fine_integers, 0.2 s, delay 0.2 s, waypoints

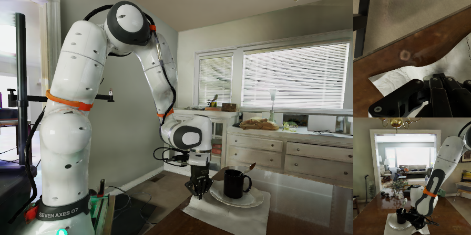R 439 88 16, -1 -1 -100, 97 23 -2, 3. Camera 173 -535 410, 26 96 -8, 97 -26 2
43921,8766,1639,-19421,-24671,318,286

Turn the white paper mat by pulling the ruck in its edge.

44083,8961,2031,-20074,-24179,139,4
